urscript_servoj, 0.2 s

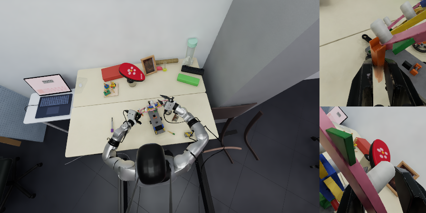R joints -74 -64 76 17 56 -26 14, 412 -65 231, 62 78 -2, 65 -50 58, 31. L joints -41 52 -24 -13 -72 43 7, 364 87 116, 73 -51 -44, -51 -85 15, 12. Camera 45 -41 994, 38 -2 -93, -9 -100 -2
servoj([-1.2923, -1.1099, 1.3225, 0.3002, 0.9757, -0.4505, 0.2490]) # right
rq_move(160) # right
servoj([-0.7088, 0.9054, -0.4108, -0.2315, -1.2583, 0.7456, 0.1183]) # left
rq_move(217) # left

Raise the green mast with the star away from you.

servoj([-1.3548, -1.0512, 1.3009, 0.3798, 1.0586, -0.3799, 0.3512]) # right
rq_move(162) # right
servoj([-0.7813, 0.7765, -0.4949, -0.2306, -1.2532, 0.7717, 0.1754]) # left
rq_move(255) # left
